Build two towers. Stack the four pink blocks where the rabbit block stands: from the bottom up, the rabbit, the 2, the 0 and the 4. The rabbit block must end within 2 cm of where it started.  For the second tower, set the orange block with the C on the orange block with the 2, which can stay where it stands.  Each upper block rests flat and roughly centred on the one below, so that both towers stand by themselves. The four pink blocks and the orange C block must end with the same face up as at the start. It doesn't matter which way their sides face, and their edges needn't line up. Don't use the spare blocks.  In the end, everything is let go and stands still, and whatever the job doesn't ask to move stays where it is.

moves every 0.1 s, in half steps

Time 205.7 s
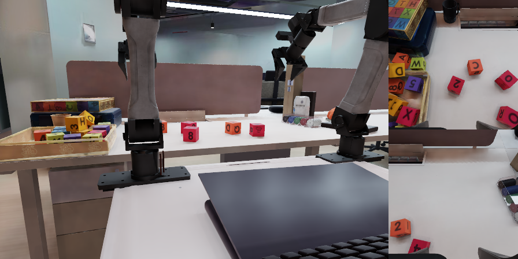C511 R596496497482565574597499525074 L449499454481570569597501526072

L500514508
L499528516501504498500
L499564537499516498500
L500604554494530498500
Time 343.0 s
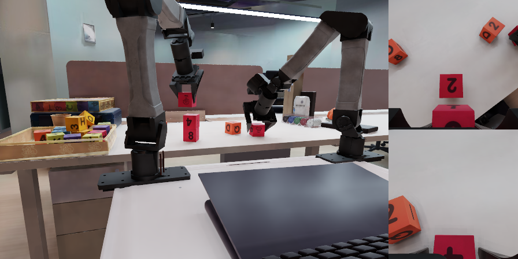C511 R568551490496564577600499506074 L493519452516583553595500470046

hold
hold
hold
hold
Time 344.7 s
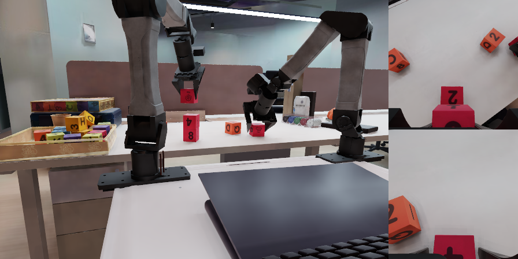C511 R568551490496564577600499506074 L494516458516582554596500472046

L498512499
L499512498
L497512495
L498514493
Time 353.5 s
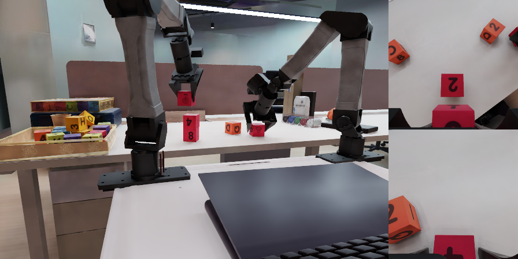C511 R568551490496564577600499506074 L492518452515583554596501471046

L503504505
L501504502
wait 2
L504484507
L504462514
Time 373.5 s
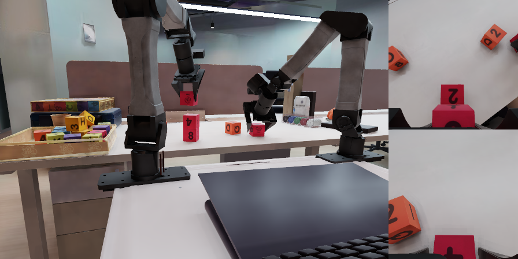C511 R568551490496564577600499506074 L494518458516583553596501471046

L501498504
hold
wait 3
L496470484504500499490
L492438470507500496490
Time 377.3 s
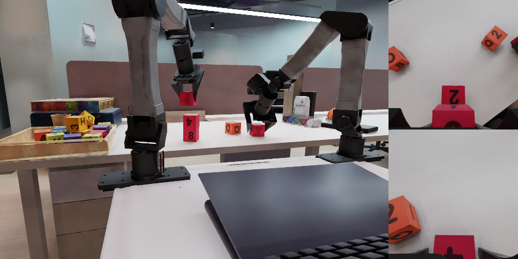C511 R568551490496564577600499506074 L494518458516583554596500472046

L498468485504502499490
L494436471509502498490
L491428462509502498490
L489424455509502498490
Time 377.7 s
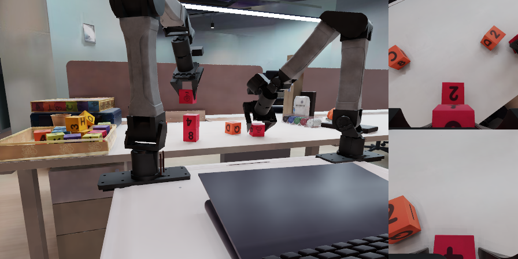C511 R568551490496564577600499506074 L493515456516582555596500472046

L491460466508502500490
L495500475
L496516480
L496518484502502501490
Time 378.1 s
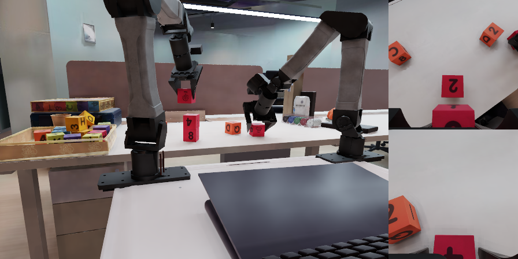C511 R568551490496564577600499506074 L492516452516582555596500472046

L501510498502502501490
L503512509500502500490
L503506509
L503506505
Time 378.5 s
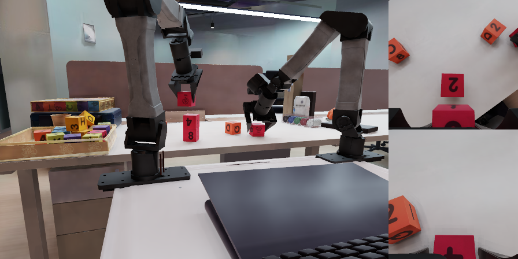C511 R568551490496564577600499506074 L492519452516583554596500472046

hold
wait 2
L502480507
L504460514
L508448523
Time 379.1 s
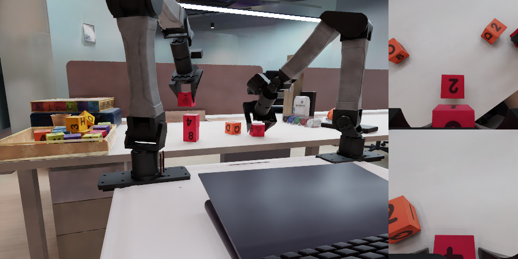C511 R568551490496564577600499506074 L493518453515583553596500472046

L509440526
L508478521
L507520512
L505536504495504503490
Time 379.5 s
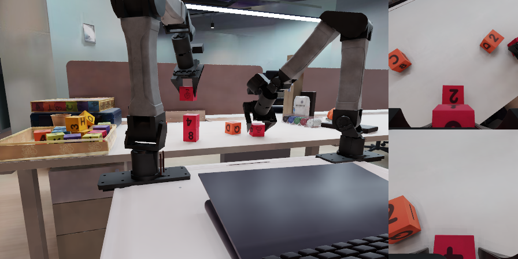C511 R568551490496564577600499506074 L494515458516582554596500472046

L505534504
L505516504
L504502507
L504498507
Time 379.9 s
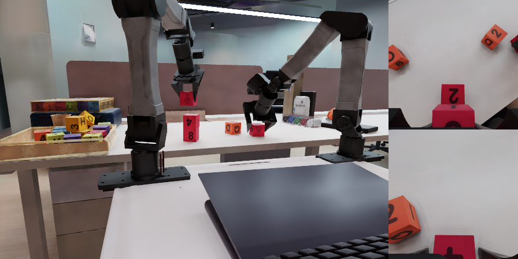C511 R568551490496564577600499506074 L494518458516583553596500472046

L503498503
hold
hold
hold
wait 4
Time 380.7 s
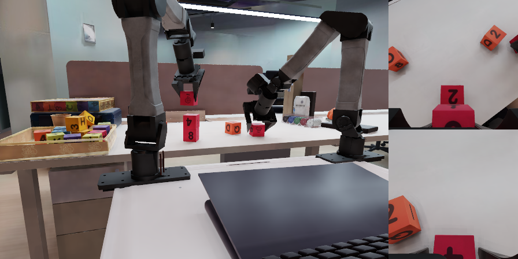C511 R568551490496564577600499506074 L494518458516583554596500471046

L498468487504500499490
L494436473509500498490
L492430464509500498490
L489424459509500498490
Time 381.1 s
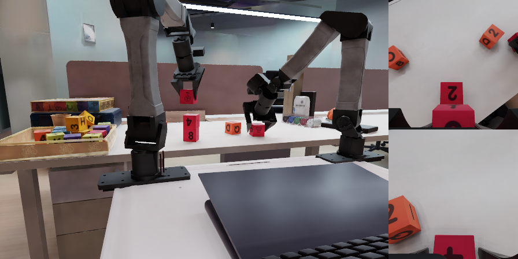C511 R568551490496564577600499506074 L494515456516583554596501470046

L491458468509500497490
L493500475507500498490
L494516479
L494518484
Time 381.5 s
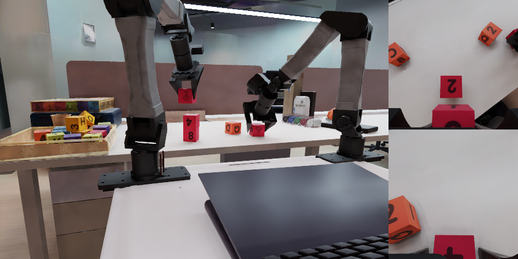C511 R568551490496564577600499506074 L493516452516582554595501470046

L498510499502500499490
L500514508500500500490
L500510506
L499508504
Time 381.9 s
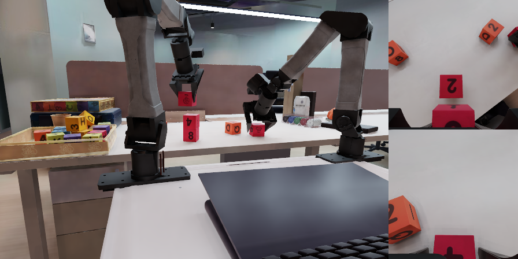C511 R568551490496564577600499506074 L493518452516583554595501470046

L498504501
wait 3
L500482506
L500462513
L502450520
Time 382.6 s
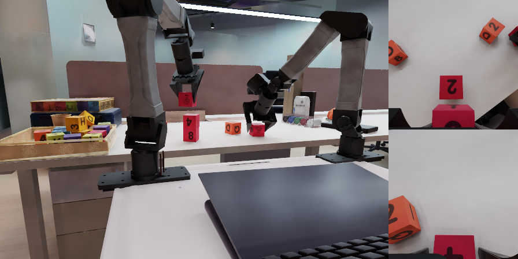C511 R568551490496564577600499506074 L493519453516583553595501470046

L505440525
L504476520
L502518513
L498536506
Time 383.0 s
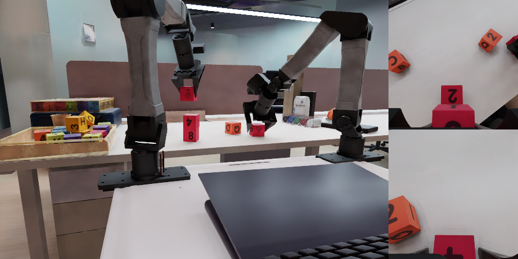C511 R568551490496564577600499506074 L494514457516582555595501470046

L499534504
L501516504
L502500507
L502496507
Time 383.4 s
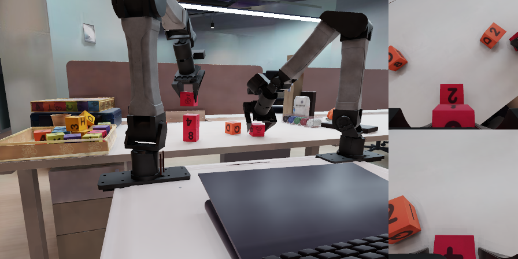C511 R568551490496564577600499506074 L494519457516583553595501470046

L501496504
hold
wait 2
L495466488505498497490
L491434474509498497490
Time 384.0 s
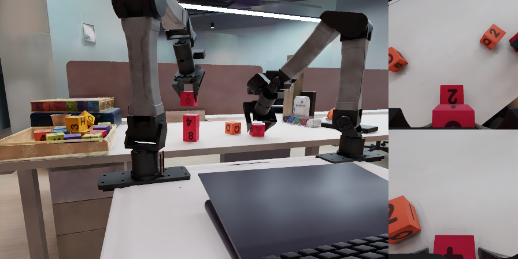C511 R568551490496564577600499506074 L494518458516583553595501470046

L490428465509500497490
L487422460509500498490
L488458469507498498490
L490500476
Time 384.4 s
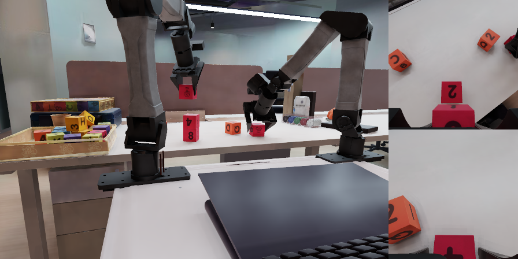C511 R568551490496564577600499506074 L493512454517581557595501470046

L492518479502498499490
L491518483
L495512496501498498490
L498510508500498500490
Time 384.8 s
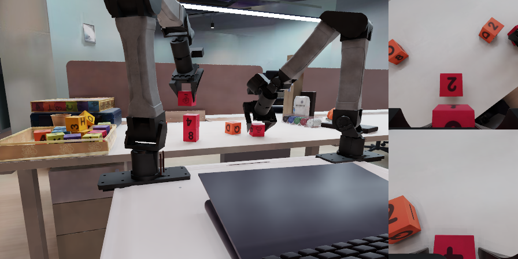C511 R568551490496564577600499506074 L493518451516583553595501470046

L498506508
L497508503
L498506501
L498504501
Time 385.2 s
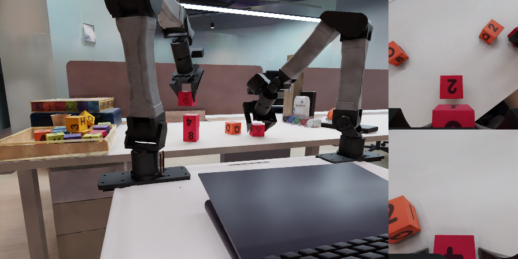C511 R568551490496564577600499506074 L493518452516583554595501470046

L498504499
L496504499
L498504499
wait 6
L500480506
L502458513
L504446520
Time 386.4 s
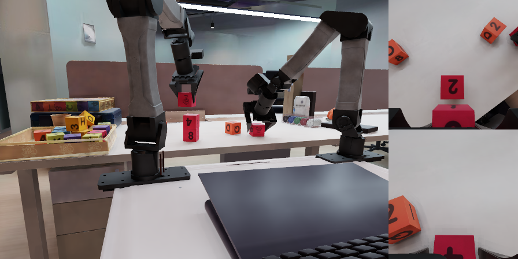C511 R568551490496564577600499506074 L493518454516583553595501470046

L508436523
L505474518
L505518512
L503534505496498501490
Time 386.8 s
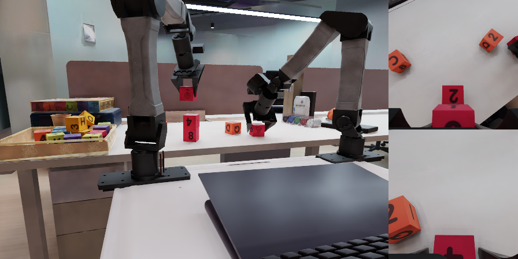C511 R568551490496564577600499506074 L494515458516583554595501470046

L501532502
L503514503
L504500507
L504494507
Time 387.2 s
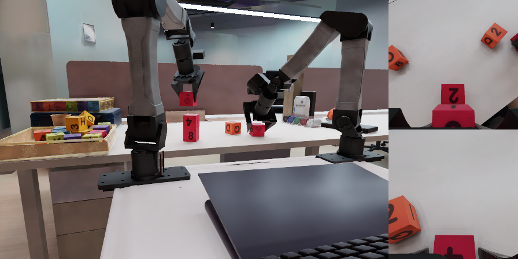C511 R568551490496564577600499506074 L494518458516583553595501470046

L503494503
L504496501
L502496501
L502496501
hold
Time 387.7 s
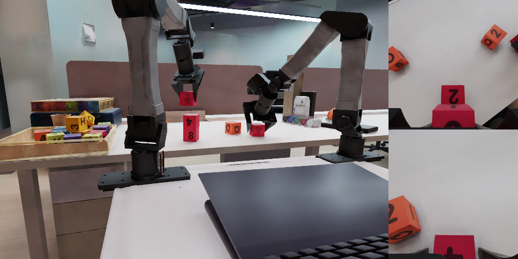C511 R568551490496564577600499506074 L494518458516583553596501471046

hold
hold
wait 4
L498464487505500497490
L494432473509500497490
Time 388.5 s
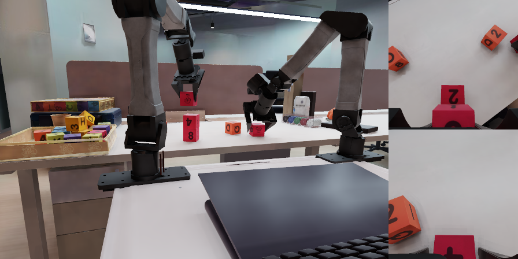C511 R568551490496564577600499506074 L494518458516583554596500471046

L492424464509500497490
L491420460509500498490
L493464469507500498490
L494512473
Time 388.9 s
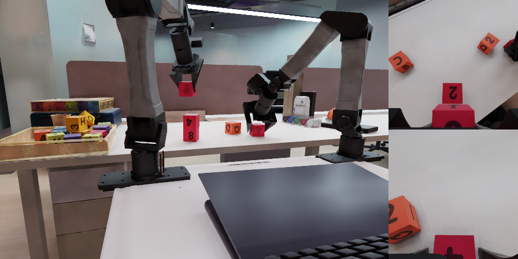C511 R568551490496564577600499506074 L493510455517579558596501471046

L495532475
L496530480
L499520496498502499490
L502522507498502501490
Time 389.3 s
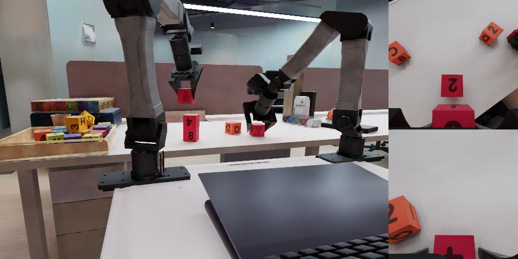C511 R568551490496564577600499506074 L492516452516582555596500471046

L503520505
L501518502
L500516500
L498514499
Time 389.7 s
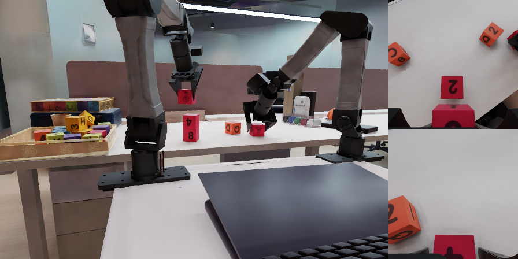C511 R568551490496564577600499506074 L493516453516582555596500471046

L499512498
L501512498
L501512498
L499508498
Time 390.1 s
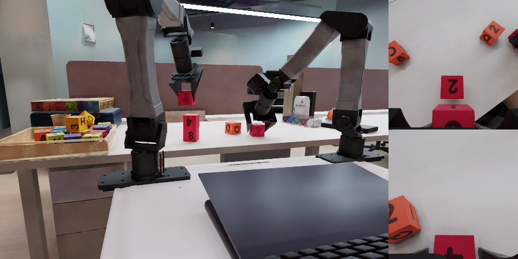C511 R568551490496564577600499506074 L493517452516582554596500471046

L499504498
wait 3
L502480507
L504460514
L506450523
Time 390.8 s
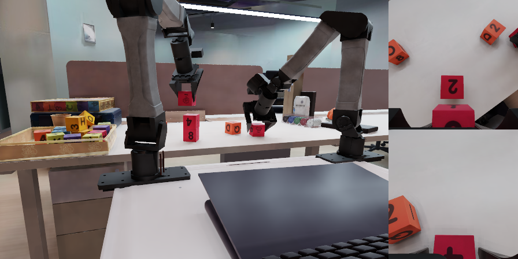C511 R568551490496564577600499506074 L493517454516583553596500471046

L505442526
L504480520
L502522513
L503536505
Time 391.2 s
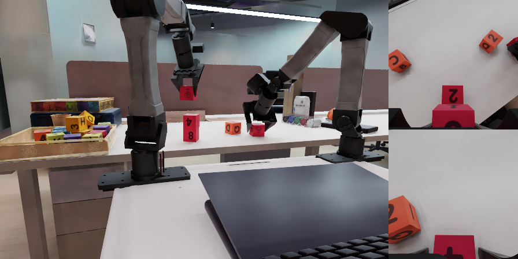C511 R568551490496564577600499506074 L494514457516582555596500471046

L501536504
L503518505
L502502509
L502496509
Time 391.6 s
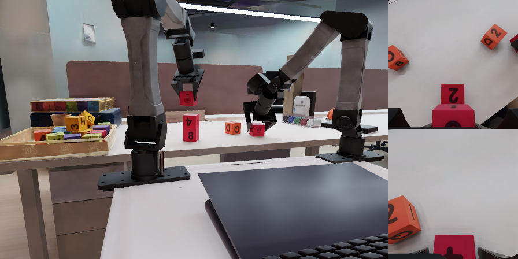C511 R568551490496564577600499506074 L494518457516583553596500471046

L500498506
L501498504
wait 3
L495468488504500499490
L493434475509500497490
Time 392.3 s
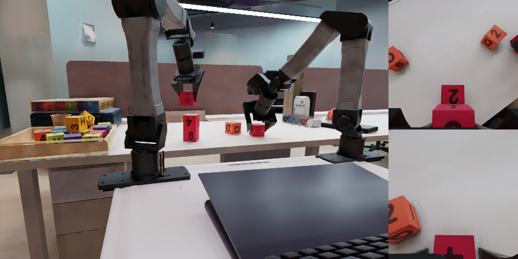C511 R568551490496564577600499506074 L494518458516583554596501471046

L491428466509500497490
L489424459509500497490
L491460468509502498490
L491502474
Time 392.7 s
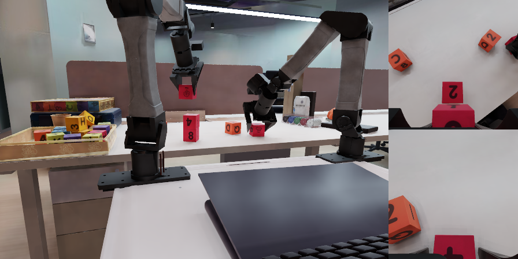C511 R568551490496564577600499506074 L493512455517581557596501471046

L492518477
L493520481502502499490
L497512495501500498490
L501512504501500498490
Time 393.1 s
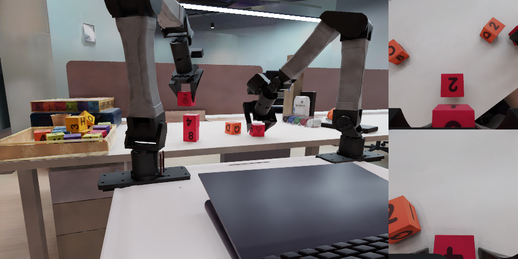C511 R568551490496564577600499506074 L492518452516583554595501470046

L500506506
L499506504
L498506499
L499504498
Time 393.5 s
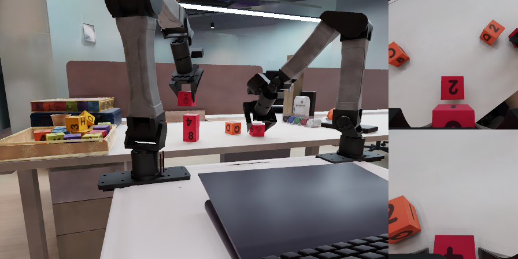C511 R568551490496564577600499506074 L492518453516582555595501470046

L499504498
L499504498
L501504496
hold
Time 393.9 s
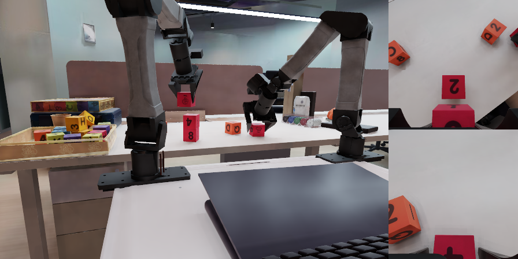C511 R568551490496564577600499506074 L492519453516583554595501470046

hold
hold
hold
hold
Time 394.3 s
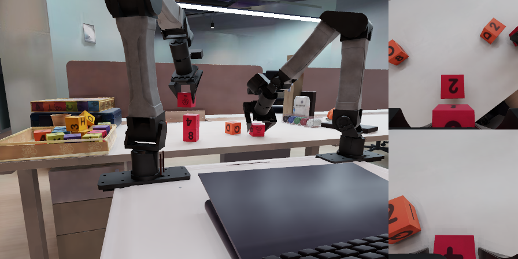C511 R568551490496564577600499506074 L492519452516583554595501470046

hold
L502476507
L505456512
L506444521
L510440524
L507482517
